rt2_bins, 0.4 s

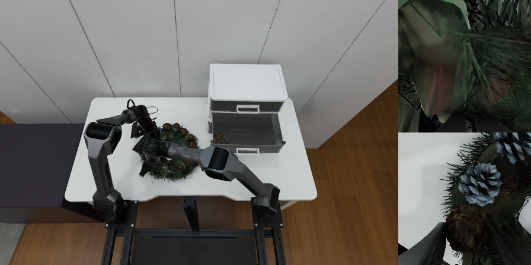R 185 169 92, 6 16 -99, 84 -54 -3, 36. L 318 153 51, -22 -33 -92, 96 10 -27, 1. Camera -184 -22 1040, 49 -2 -87, -2 -100 1

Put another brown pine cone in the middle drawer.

0 129 127 147 128 128 128 255 128 128 128 128 128 128 247
